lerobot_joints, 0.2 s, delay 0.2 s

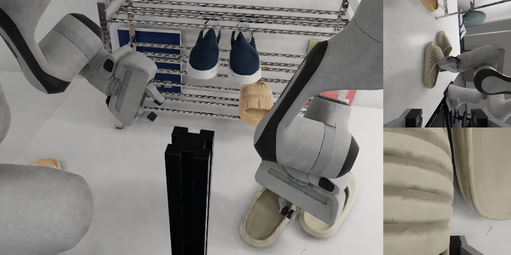R joints 21 13 6 -158 36 154 71, 282 -142 50, -30 16 -94, -55 -83 3, 7. L joints 4 5 4 -139 -55 94 103, 385 190 238, -31 -86 -40, -11 -38 92, 48. Camera -225 4 704, 76 12 -64, 16 -99 0
{"right_j1.pos": 20.7, "right_j2.pos": 12.6, "right_j3.pos": 6.3, "right_j4.pos": -158.0, "right_j5.pos": 36.4, "right_j6.pos": 154.5, "right_j7.pos": 70.8, "right_grip.pos": 8, "left_j1.pos": 4.0, "left_j2.pos": 5.2, "left_j3.pos": 3.9, "left_j4.pos": -139.5, "left_j5.pos": -54.7, "left_j6.pos": 94.3, "left_j7.pos": 102.9, "left_grip.pos": 62}

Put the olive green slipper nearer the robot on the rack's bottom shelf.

{"right_j1.pos": 22.0, "right_j2.pos": 8.3, "right_j3.pos": 5.8, "right_j4.pos": -158.8, "right_j5.pos": 33.7, "right_j6.pos": 151.4, "right_j7.pos": 74.8, "right_grip.pos": 0, "left_j1.pos": 3.5, "left_j2.pos": 5.5, "left_j3.pos": 3.6, "left_j4.pos": -138.5, "left_j5.pos": -54.7, "left_j6.pos": 94.4, "left_j7.pos": 103.3, "left_grip.pos": 62}
